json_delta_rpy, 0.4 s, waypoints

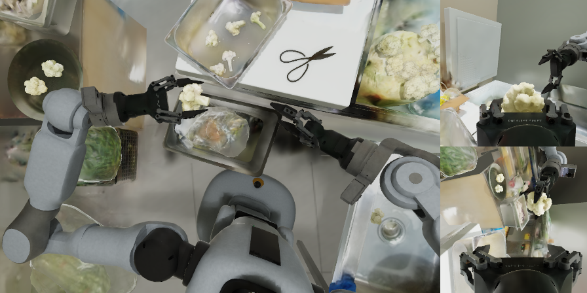R 385 81 370, 20 92 -34, 16 31 94, 101. L 369 250 379, 46 -87 -18, -87 -49 12, 66. Camera 285 103 1019, -2 11 -99, 33 -94 -11

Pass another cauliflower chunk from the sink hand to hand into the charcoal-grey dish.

{"right": {"position": {"x": -31.8, "y": -131.8, "z": -92.7}, "rotation": {"roll": -14.5, "pitch": 8.9, "yaw": -10.3}, "grip": 1.00}, "left": {"position": {"x": -40.3, "y": 126.5, "z": -74.9}, "rotation": {"roll": 6.3, "pitch": 1.9, "yaw": 23.3}, "grip": 0.54}}
